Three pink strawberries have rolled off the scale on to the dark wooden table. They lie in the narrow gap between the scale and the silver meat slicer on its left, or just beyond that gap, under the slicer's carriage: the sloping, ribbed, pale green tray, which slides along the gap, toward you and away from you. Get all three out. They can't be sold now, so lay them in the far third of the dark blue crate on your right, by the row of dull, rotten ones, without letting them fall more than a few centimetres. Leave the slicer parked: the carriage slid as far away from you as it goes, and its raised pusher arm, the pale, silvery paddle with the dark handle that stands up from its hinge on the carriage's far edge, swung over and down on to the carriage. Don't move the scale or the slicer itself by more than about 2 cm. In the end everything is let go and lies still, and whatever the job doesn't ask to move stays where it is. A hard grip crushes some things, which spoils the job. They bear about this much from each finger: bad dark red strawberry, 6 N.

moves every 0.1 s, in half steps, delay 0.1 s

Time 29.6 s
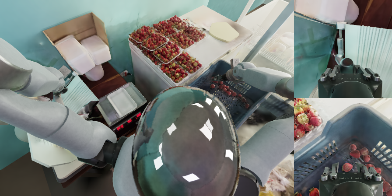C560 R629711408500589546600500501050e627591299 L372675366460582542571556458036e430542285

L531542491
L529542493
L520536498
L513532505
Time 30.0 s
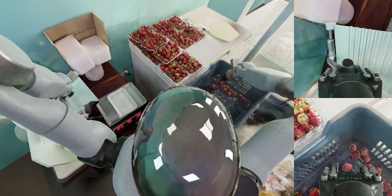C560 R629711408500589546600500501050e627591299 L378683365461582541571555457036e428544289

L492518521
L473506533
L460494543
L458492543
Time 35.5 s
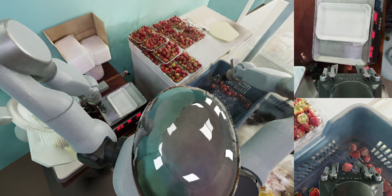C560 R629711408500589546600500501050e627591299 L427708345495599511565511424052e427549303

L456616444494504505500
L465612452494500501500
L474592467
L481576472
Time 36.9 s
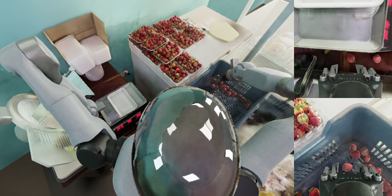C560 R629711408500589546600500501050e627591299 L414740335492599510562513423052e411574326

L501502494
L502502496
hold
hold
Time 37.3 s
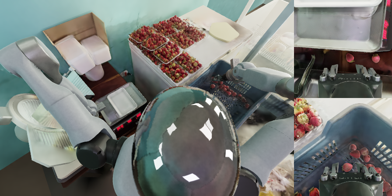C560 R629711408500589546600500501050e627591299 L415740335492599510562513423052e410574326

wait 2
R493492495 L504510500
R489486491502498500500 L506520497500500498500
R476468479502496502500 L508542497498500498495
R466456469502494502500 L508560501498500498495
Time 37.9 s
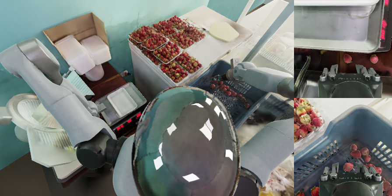C560 R628709407499589546600500501050e627588297 L416744333493599508563511423051e408578327

R454440463504492500500e491442459 L504562504500500498495
R447436457504492500500e487436455 L497558508502500500495
R445434454502490500500 L493548509500500502495
R443432456504490500500 L493538509500500502495
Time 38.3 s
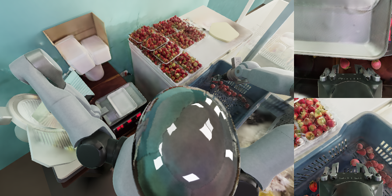C560 R619697399497588548600500506050e627578288 L418756333495600508563509423044e403591331

R445434456504490502500 L493524511502500502495
R441438454504488502500 L493516507500500502495
R441444456504488502500e480452450 L497508506500500500495
R437448457504486502500e477454454 L496502504502500500495
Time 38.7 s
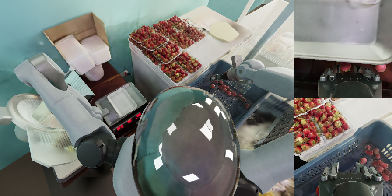C560 R608684391492586551599501513050e626570277 L417761334494600508563510423038e401596332

R435454459506484499500 L498500502502500500495
R429458461506484501500 L498500502500500500495
R423466460506482503500 L500500504500500500495
R421466462506480503500 L498498504500500502495
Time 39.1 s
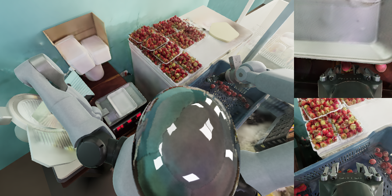C560 R595675383486584553597501524050e624563268 L417761334494600508563510423032e401597332

R415472461507478505500e489480469 L498498504500500502495
R414476465509478505500e489484473 L498500502500500500495
R415486463508476503500 L500500500500500500495
R410488464508474503500 L500500500500500500495
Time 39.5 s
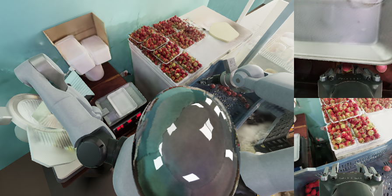C560 R578669376475580554592502538050e623561262 L417761334494600508563510423027e401597332

R408488464509476505500 L500500500500500500495
R406490464509474505500 L500500500500500500509
R406494466509474505500
R408496470509476505500
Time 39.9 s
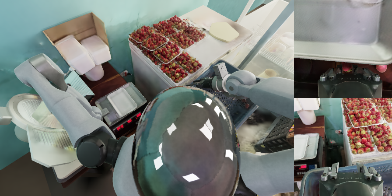C560 R560667369463575554584502554050e623561261 L417761334494600508563510423026e401596332

R408502470506478503500e507512523 L500486500
R406506472504478504500e504512534 L502472498
R405508476505478506500 L506438495
R409512480506478503500 L509410491
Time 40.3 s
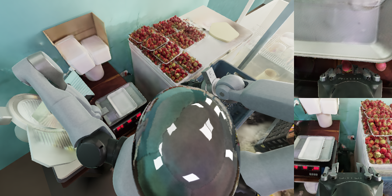C560 R541666364452571552574502567050e624563266 L416756334494599508563510423026e403591331

R409518480506480503500 L516386496
R409522482504482504500 L520374498
R410528484502482502500 L529370509
R410530488502482502500e474520579 L534374514500498498500
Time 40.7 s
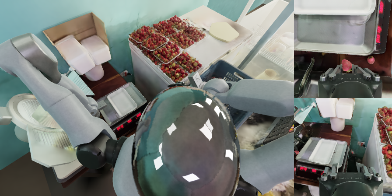C560 R523669362443567548565501576050e619564278 L419733334494600508563510423027e414567321

R411534494502482504500e473528583 L549382529499496494500
R409534496503484506500 L558390538499496490500
R411538500502486504500 L568402549498494486500
R411540500502486502500 L569410557496490484500
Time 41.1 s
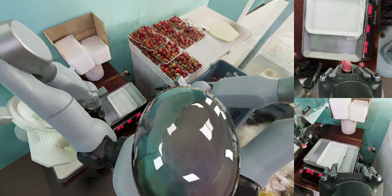C560 R507675361437565543557500582050e614567292 L428711338498600505565505424027e426550304

R412542502502488502500 L569434563490486481500
R409542500502486504500e464562580 L567454565486484479500
R415538499502486504500e478572573 L566486567479478474500
R422534502500490504500 L568506569477474470500e519540601
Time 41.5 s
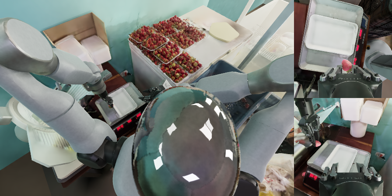C560 R487684361432563538548499588050e603577310 L446697350515599495573486434027e430548303

R434526501500492504500 L560516568475474471500e532546609
R446522500500492502500e488556538 L551518565475476475500
R466514500e509556527 L540516554480480480500
R476506501500498504500 L533512545486484483500e527540563
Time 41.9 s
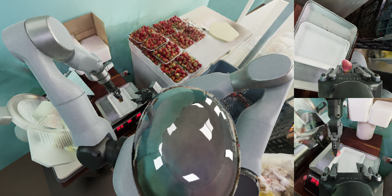C560 R476690361429562534543500591050e599587319 L459700361537591482578459453027e433557322

R488500503 L523508530491490489500e545524547
R496500500 L508508517493494495500
Re516522502 L503504510
Re514522502 L498502504e515502506
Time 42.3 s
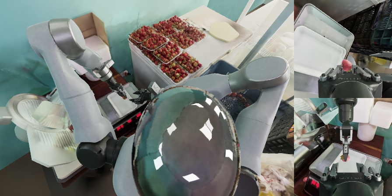C560 R474690361428561534542500591050e600591320 L463702366545587479578450462027e438563331

Le514498502
hold
hold
hold
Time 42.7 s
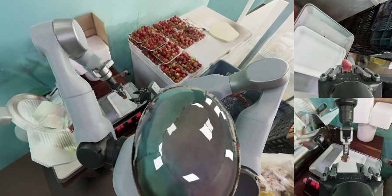C560 R474690362428560534542500591050e601593321 L463702366546586478578449462027e439563331

hold
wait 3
R494506503
R489512505
R475522511
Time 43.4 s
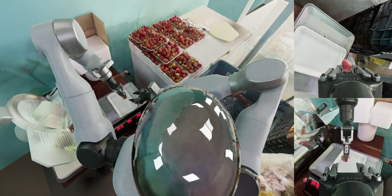C560 R473691362428560534542500591050e601595321 L463702366546586478578449462027e439563331

R464530516e487562528
R458534519500500500495e487576530
R456534519498502502495
R462528516500500500495
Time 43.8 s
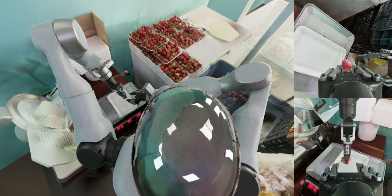C560 R466697365428561534542500591048e598605326 L463702366546586478578449462027e439563331

R469526513500500500495e488556515
R481516512500500500495e505560510
R489510505498502502495
R497502508500502502495
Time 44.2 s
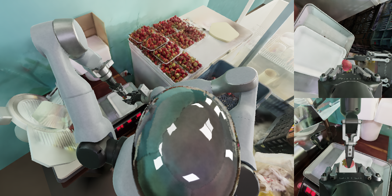C560 R460701366428561533542499591042e595613329 L463702366546586478578449462027e439563331

R498502504500500500495
R500500502500500500495
R500500500500500500495e504508500
R500500500500500500495
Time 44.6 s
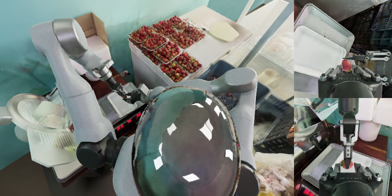C560 R460702367428561534542499591036e595615329 L463702366546586478578449462027e439563331

R500498502498500500495
R500498500500500500495
R500498500500500500495
R500500498500500500495
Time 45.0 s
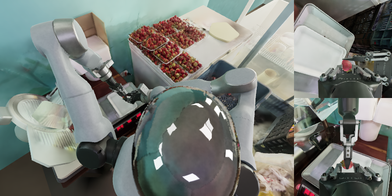C560 R460702368428561534542500591030e595615329 L463702366546586478578449463027e439563332

R500500500500500500495
R500500500500500500495
R500500500500500500509
hold
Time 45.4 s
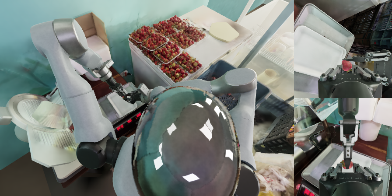C560 R460702367428561534542500591028e595615329 L463702366546586478578449463027e439563332

L500500500500500500525
L500500500500500500525
L500500500500500500517
L500500500500500500505
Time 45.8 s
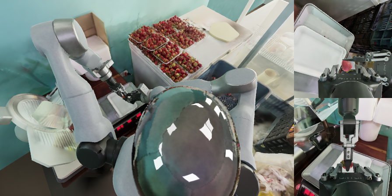C560 R460701367428561534542500591029e595615329 L463702366546586478578449463046e439563332

hold
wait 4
L494488503
L489476505
L473454509502502502500e532478484
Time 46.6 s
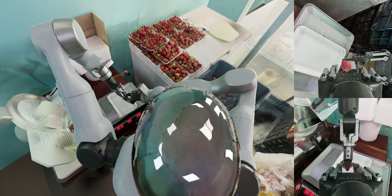C560 R460702367428561534542500591029e595616329 L463701366546586478577449462051e439563331

Re512524499 L463438510e540470480
R510492495e525522493 L457474478511512513500
R519482490 L458514444520520520500
R544460479 L473544400519526522500
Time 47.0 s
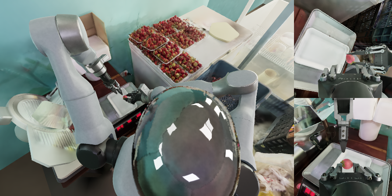C560 R462701367428561534542500591029e599617328 L455694365539590482578457454051e445556325

R565444471 L476562386521530524500
R590432472500504500500e596468441 L477568378519528522500e481474452
R604430473500508498500e603466426 L472568376516526520500e460484462
R615432483498512496500 L469566385511520513500
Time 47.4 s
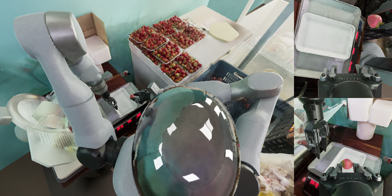C560 R477690362429561535545500590029e613611319 L447706346518598493571482432051e446550317

R618436491497514494500 L459566386507516509500
R621440499499516494500 L449570397505510508500e449532534
R620440497500518496500 L449572401502506504500e437550547
R623446499497518494500 L461580422504504504500
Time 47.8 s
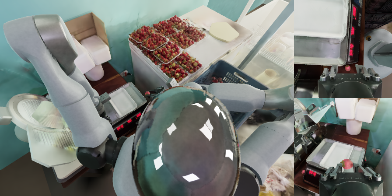C560 R501678360436565541554501584029e632603299 L437720327510599499563493423051e437554320

R625452500497518494500 L473586439505500506500
R628458508497522494500 L487576457505500506500
R628466508495524494500e534474388 L495564468504500504500
R628476510493526493500e523474397 L500542480
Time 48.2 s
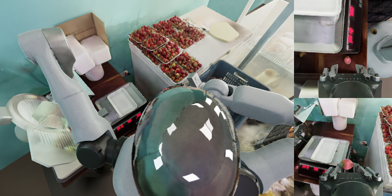C560 R527669360444569547566502575029e644601276 L431736317506600504563500422051e426570332

R634482514493528491500 L498526486500500502500
R635490518493528493500 L498512500
R635496521491530495500 L500504496
R637504523489532493500e493464438
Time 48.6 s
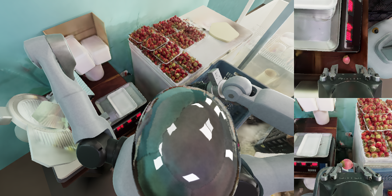C560 R554667363458574552579503561029e648599258 L431741316505600506563501422051e422577336

R640510525489534491500
R642514525491534491500
R639514523489532491500
R634522526489530491500e479452492
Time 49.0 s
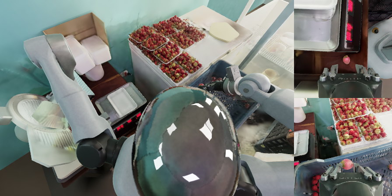C560 R581669367473580554591504541029e646592249 L431741316505600506563501422051e422577336

R632530530491528491500
R618544531489526493500
R611554536489524495500e481466546
R601568543491520495500e475462565
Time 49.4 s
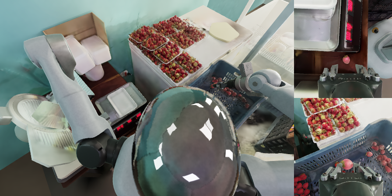C560 R605676373486584553598502522029e643586251 L431741315505600505562501422051e422577336

R599578543491520493500
R588592547492516497500
R580600554492514497500e479506603
R572596552492512497500e473510606
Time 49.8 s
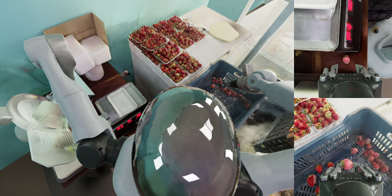C560 R623692383494586550600502509029e640584265 L431741315505600505562501422051e422577336

R567590547494510497500
R556576536496508498500
R543562529496506498500
R525536523e481512548
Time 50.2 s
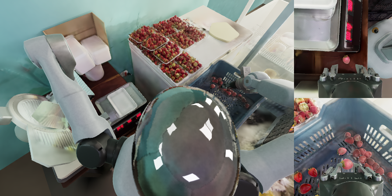C560 R636709392498588547600501502029e637588282 L431741315505600505562501422051e422577336

R516524514498502498500e482502536
R511514505
R504508500
hold
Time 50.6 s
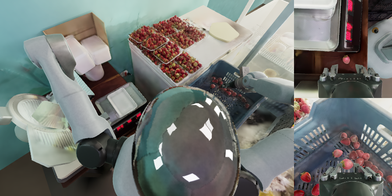C560 R638712395499588547600501500029e634590288 L431741315505600505562501422051e422577336

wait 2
R498508500 L502510500
R500514500 L502518502
R500528498 L502536504500498498495
R500540498 L503552506500498500495
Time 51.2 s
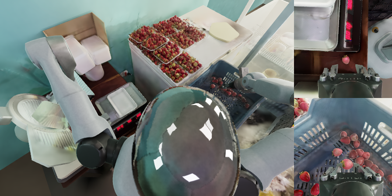C560 R639715395499589546600501500029e634591289 L431744315505600505563500422050e420581338

R498548496498500498500e493520525 L503560506500500500495
R498548498e493520527 L505562508500500498495
R500540500 L501552506500500500495
R504534496 L501542508502500500495
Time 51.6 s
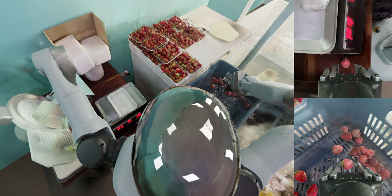C560 R638723394500589546600500500029e634594293 L432756315506600504563500422044e414594341

R502522500 L503528506502500500495
R498514500 L502518504500500500495
R498504502500500500522 L502508504500500500495
R498500502500500500522 L500502504500500500495
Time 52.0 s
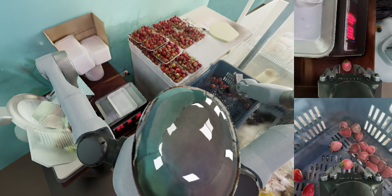C560 R639728394500589546600500500031e634597294 L432761316506600505563500422037e412600343

R500500502500500500516 L500500502500500500495
R498500500500500500505 L502500502502500500495
L502500502502500500495
L504500500500500498495
